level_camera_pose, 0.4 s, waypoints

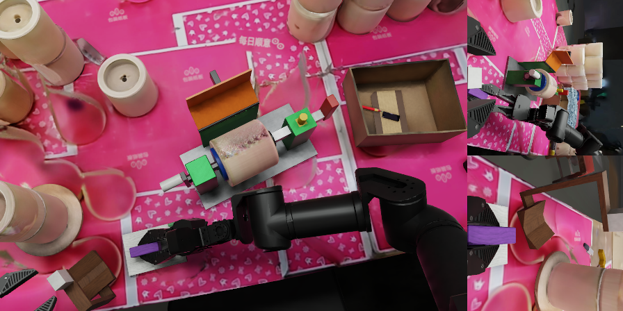R -215 975 8, -82 54 -20, -24 0 97, 24. L -368 779 -63, 72 31 62, 66 -1 -75, 60. Camera 1021, 0 97 25, 100 0 0
R446744252418554480476500597024 L408695234572531562566499425060

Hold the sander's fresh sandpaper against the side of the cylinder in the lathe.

R471718257409539490479475595000
